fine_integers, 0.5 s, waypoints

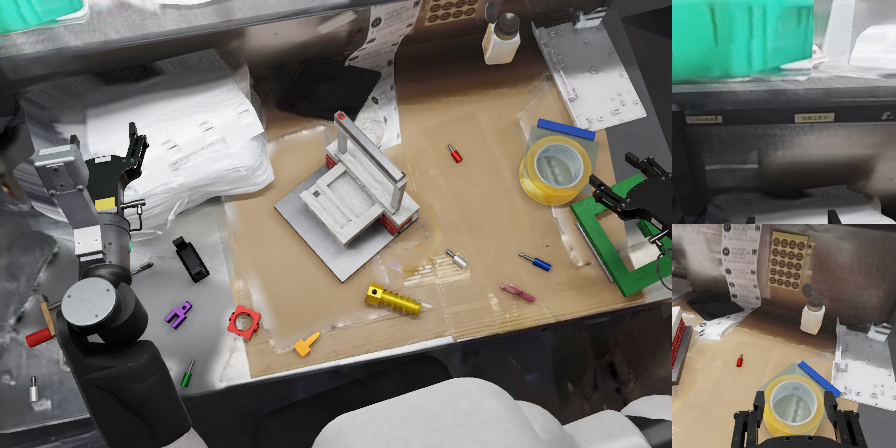R 319 -442 193, 89 17 -42, 20 -98 2, 57. L 571 223 276, 95 -14 -28, -14 -99 0, 70. Camera 108 61 1099, 29 -10 -95, -34 -94 0
31880,-44154,19276,-25610,-2808,-16384,5721,57122,22296,27581,24348,-1711,18335,7040

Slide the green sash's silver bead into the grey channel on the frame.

18684,-55275,8533,-28308,-1802,-13710,5620,57122,22296,27581,24348,-1711,18335,7040
